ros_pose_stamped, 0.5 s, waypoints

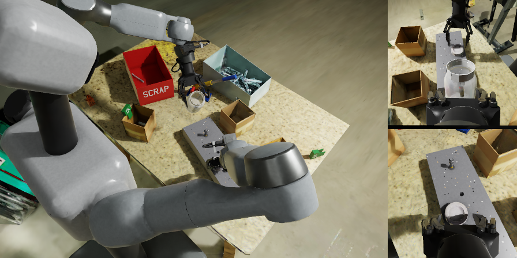R 428 -140 83, 24 40 -88, 85 -53 -1, 77. L 507 75 202, -17 -49 -86, -92 38 -3, 69. Camera -48 -480 1045, 43 44 -79, 71 -70 0
right_pose: {position: {x: 0.4285, y: -0.1395, z: 0.0830}, orientation: {x: -0.850, y: -0.469, z: -0.210, w: 0.119}}
right_gripper: {position: 0.0766}
left_pose: {position: {x: 0.5070, y: 0.0747, z: 0.2021}, orientation: {x: 0.532, y: -0.803, z: 0.161, w: 0.215}}
left_gripper: {position: 0.0695}

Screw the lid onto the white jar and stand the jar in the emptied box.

right_pose: {position: {x: 0.4324, y: -0.1325, z: 0.0660}, orientation: {x: -0.849, y: -0.470, z: -0.210, w: 0.118}}
right_gripper: {position: 0.0779}
left_pose: {position: {x: 0.5072, y: 0.0747, z: 0.2022}, orientation: {x: 0.532, y: -0.803, z: 0.160, w: 0.215}}
left_gripper: {position: 0.0288}
